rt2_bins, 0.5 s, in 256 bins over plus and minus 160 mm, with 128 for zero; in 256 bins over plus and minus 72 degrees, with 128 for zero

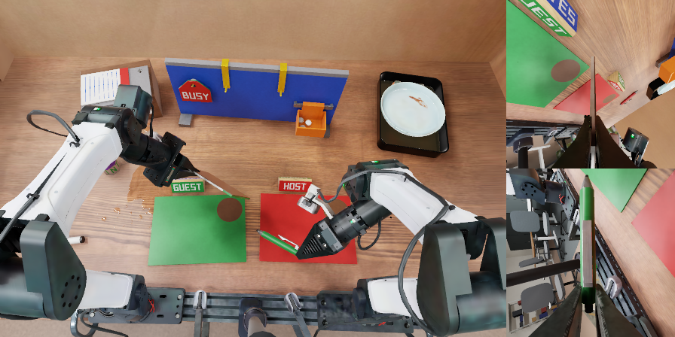R 99 -108 126, -41 74 -53, 35 -41 -84, 13. L 269 132 158, 6 -59 -81, 77 -48 41, 5. Camera -47 1 799, 45 0 -89, 1 -100 1

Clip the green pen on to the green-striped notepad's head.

0 161 160 132 130 128 129 255 128 128 128 128 128 128 255
